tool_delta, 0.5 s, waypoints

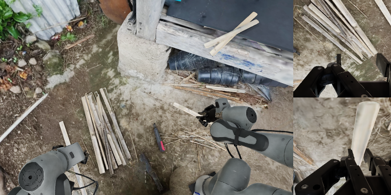R 304 1145 394, -43 85 28, -50 3 -86, 23. L -290 898 154, 2 93 36, -95 -9 29, 60. Camera 1271, 0 91 41, 100 0 0

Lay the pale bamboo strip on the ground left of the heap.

R356598466477498466477 L378436556521507561499
